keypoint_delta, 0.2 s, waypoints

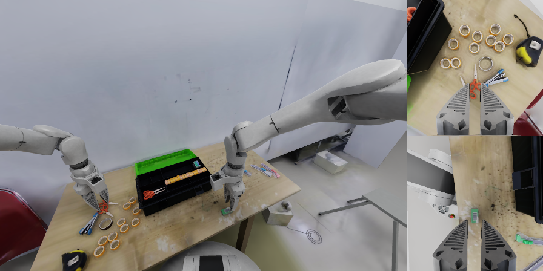R 116 621 436, 0 100 0, -33 0 94, 39. L -475 621 438, 0 100 0, -50 0 -87, 31. Base. Camera 672, 0 50 87, 100 1 0

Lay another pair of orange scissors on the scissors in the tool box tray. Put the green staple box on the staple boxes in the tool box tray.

R501500500501500496499500504 L500500500498501496503501504 B500500500
